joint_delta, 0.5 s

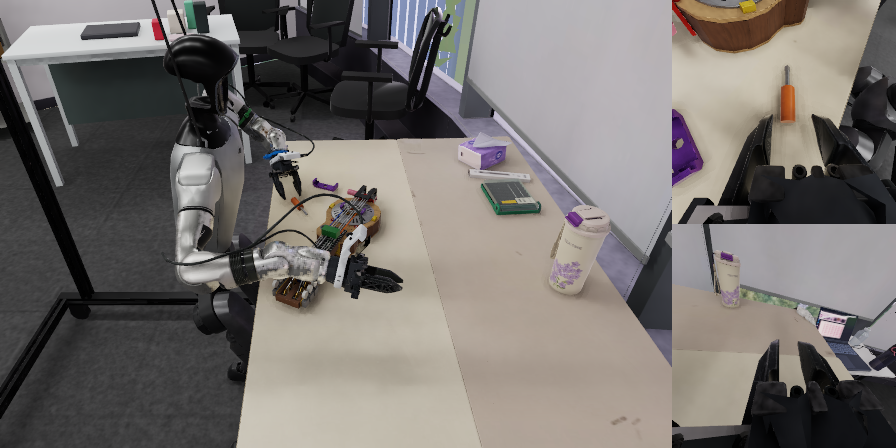R joints -9 -64 -5 -9 50 22 -15, 376 -322 166, 97 -16 -16, -12 -96 25, 21. L joints 34 81 -3 -15 -42 -9 -41, 149 197 26, 31 -69 -66, -87 -49 11, 43. Camera 257 -963 768, 1 81 -59, 100 -2 0

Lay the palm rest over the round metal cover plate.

R500500500500500500500499 L649440662579409413513501
